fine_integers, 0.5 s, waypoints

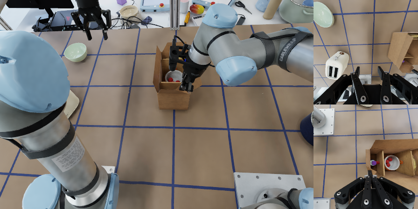R 400 -34 201, 0 26 -97, 100 -3 0, 0. L 555 300 323, -30 1 -95, -2 -100 0, 62. Camera 1 -2 775, 49 10 -87, 6 -100 -8
40009,-3415,20131,-21101,-20563,-2739,27,55455,29984,32310,-31007,310,4830,6191

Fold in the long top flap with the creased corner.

43946,-5946,23606,-21097,-20576,-2740,0,55477,29988,32299,-31011,317,4831,6164
